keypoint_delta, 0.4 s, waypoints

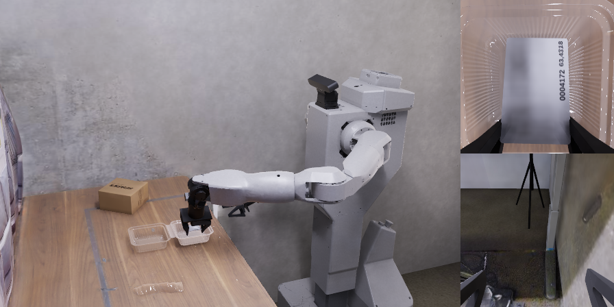R -13 1061 2112, -88 35 -31, -33 0 94, 89. L -128 868 1564, -10 94 32, 96 0 28, 53. Base. Camera 915, 0 34 94, 100 0 0

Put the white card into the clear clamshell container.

R500500500499500504501500496 L500511499493500500504499503 B500500500
